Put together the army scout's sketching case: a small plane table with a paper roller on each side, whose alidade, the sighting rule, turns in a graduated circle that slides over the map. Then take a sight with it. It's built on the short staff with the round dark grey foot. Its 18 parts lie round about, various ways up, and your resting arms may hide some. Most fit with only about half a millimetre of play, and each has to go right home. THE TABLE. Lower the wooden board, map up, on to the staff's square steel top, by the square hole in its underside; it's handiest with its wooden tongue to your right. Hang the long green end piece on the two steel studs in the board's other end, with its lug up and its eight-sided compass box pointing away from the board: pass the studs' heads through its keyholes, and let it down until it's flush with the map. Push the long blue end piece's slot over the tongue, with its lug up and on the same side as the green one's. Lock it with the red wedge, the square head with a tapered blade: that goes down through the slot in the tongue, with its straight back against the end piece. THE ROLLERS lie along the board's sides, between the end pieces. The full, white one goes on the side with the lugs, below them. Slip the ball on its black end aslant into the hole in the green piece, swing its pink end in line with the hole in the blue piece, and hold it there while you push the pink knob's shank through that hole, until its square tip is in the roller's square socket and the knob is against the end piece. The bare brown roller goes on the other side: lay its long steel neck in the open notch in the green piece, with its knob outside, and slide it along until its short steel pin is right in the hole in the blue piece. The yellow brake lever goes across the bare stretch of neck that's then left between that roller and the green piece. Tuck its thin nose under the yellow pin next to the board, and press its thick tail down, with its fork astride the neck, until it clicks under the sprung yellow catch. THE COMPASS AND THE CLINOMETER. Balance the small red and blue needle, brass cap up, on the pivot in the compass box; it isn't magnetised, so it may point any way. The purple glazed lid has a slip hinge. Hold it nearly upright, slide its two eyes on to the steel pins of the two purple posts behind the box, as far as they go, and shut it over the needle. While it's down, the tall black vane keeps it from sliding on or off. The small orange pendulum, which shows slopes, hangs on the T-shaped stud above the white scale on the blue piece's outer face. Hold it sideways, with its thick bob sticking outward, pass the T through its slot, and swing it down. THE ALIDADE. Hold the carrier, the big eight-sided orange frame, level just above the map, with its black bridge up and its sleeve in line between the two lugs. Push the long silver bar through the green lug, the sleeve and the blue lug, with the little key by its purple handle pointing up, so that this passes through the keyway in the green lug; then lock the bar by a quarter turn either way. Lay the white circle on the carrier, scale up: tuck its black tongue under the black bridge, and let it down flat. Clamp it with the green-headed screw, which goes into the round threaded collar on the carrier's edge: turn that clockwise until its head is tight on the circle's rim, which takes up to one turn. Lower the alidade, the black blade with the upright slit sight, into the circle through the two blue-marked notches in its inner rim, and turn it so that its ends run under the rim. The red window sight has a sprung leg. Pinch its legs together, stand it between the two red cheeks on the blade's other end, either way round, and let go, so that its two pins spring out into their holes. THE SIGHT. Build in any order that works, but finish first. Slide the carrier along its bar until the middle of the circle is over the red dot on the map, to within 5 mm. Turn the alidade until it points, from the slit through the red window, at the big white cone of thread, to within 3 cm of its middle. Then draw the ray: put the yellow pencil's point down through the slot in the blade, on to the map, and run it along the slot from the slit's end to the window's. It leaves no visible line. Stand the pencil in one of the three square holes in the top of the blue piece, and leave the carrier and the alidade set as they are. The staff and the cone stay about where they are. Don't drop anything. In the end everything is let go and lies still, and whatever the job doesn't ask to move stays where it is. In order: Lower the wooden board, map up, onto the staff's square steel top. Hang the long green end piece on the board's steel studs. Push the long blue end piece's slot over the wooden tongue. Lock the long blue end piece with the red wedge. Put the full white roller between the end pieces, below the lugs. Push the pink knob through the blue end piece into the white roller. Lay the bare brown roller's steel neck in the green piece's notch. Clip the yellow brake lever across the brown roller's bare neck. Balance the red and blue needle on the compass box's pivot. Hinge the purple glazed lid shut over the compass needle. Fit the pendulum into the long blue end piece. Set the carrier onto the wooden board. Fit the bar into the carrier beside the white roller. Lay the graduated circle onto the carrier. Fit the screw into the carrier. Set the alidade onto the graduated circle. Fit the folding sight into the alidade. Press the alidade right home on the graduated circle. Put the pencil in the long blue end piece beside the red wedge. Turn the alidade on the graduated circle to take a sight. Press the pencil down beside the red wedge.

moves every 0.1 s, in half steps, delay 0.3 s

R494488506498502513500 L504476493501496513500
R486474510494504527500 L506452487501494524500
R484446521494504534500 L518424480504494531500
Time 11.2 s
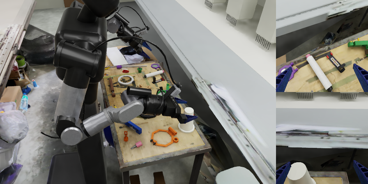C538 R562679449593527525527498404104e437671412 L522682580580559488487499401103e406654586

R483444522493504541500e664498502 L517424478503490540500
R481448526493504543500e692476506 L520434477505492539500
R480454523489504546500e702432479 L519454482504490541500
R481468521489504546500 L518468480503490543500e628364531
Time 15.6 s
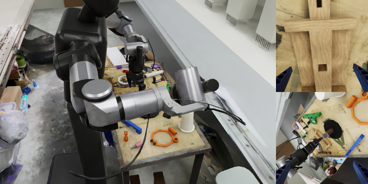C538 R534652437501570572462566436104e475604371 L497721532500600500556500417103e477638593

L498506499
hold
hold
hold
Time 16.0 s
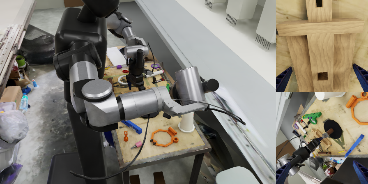C538 R534652437501570572462566436104e475604371 L496724532500600500556500417103e477639592

L500500500498502499460
L500500500498502499460
L500500500500500500460
L500500500500500500460
L499500502500500500460
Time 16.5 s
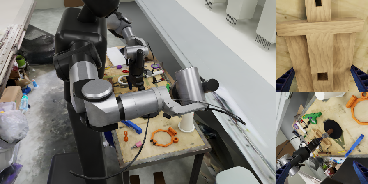C538 R534652437501570572462566436104e475604371 L496724531500600500555499417092e477640593

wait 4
L500470500
L500440500
L515422488480508494490
L520422480463514490490
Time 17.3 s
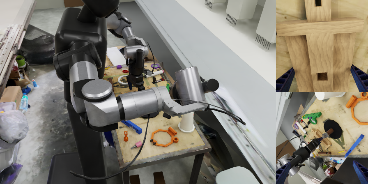C538 R534652437501570572462566436104e475604371 L496723532500600500555500417092e476638594

L522426481457514489490
L520430477455514488490
L521434483457514489490e435460541
L519434482456514490490e443470529
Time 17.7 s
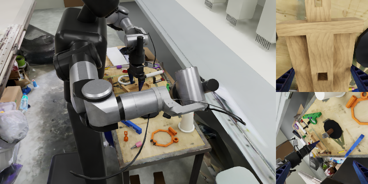C538 R534652437501570572462566436104e475604371 L498706528503597477547479414092e470628602

R495498530509494497500 L525434483456512490490
R490496560520486494500 L526434486457512489490
R481496588530480494500 L526434486457512489490
R481494602534478491500 L526436486458512492490
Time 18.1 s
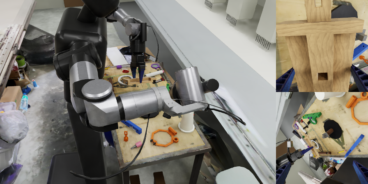C538 R534652438501569572463567436104e476606371 L501694524505586450536451420092e459621609

R478494610537476491500 L526436486458512492490
R480492611537476491500 L524434485456512490490
R479494608537476491500 L524434485456512490490
R481494607537476491500 L524432482456514490490
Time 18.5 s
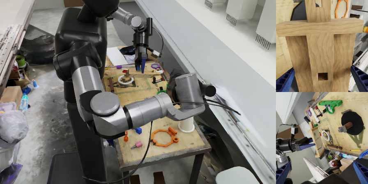C538 R531651456494552585475582449104e480618374 L505680520503565424523426437092e454622611

R483494606536478492500 L524432482455514492490
R483494606534478491500 L524430482453514491490e527568463
R481496602534478491500e537572593 L523432484456514490490e532562459
R482496598534478491500e534564601 L523432484459512490490
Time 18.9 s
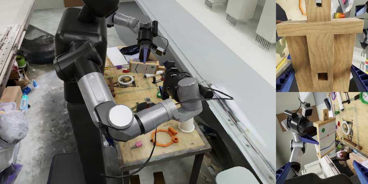C538 R527650482479524595491596474104e489637387 L509664516496533406510406466092e456634606

R489494576528482494500 L519446489467510493490
R493496558519488496500 L513460492474508495490
R498498529508494498500 L508476495486504496490
R497500508 L506490499
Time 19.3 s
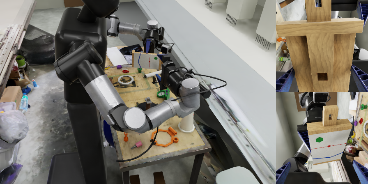C538 R523649499467505594499600494104e495648402 L512653513488508401503400491092e461643600

L503494499
L501494498
L501494498
L501494498
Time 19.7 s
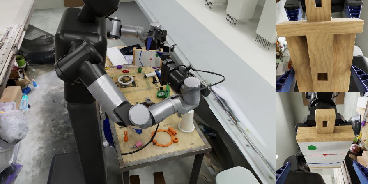C538 R523649505463500593500600501104e498651409 L513650512486501401501400499092e464646597

L501494498
L501494498
L501494498
L500496500
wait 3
R491504521
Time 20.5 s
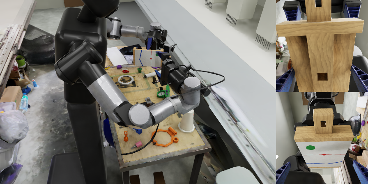C538 R523649505463500593500600500104e498651409 L513649512486500401500400500092e464646596

R483506541
R478504541
R484502532
R487502527
R487500523
R494500513
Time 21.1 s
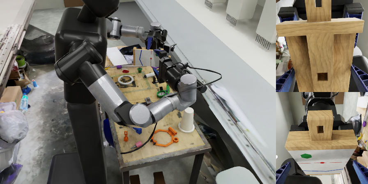C538 R520649512463500593501600500104e497652411 L513649512485500401500400500092e464646596

R497500505
hold
hold
R499500502501502498460
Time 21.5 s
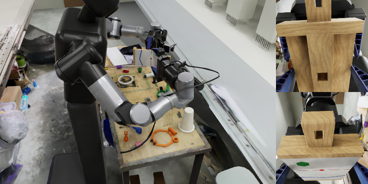C538 R518650515463500593500600500104e497653413 L513649512485500401500400500092e464646596

R499500502501502498460
R500500500500500500460
R501500498500500500460
R501500498500500500460
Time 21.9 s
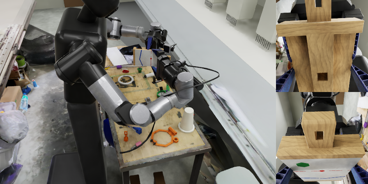C538 R518650515463500593501600500092e497653413 L513649512485500401500400500092e464646596

hold
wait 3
L500500500500500500514
L500498500500500500509
L500500500500500500507
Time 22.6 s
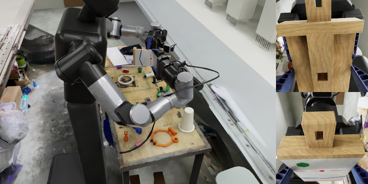C538 R518650515463500593501600500092e497653413 L513649512485500401500400500092e464646596

hold
hold
hold
hold
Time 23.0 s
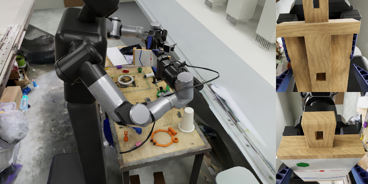C538 R518650515463500593501600500092e497653412 L513649512486499401500400501100e464646597

hold
L501502510
L501502520
L508500536
L510498547
L510500550
L509500549
L506500528
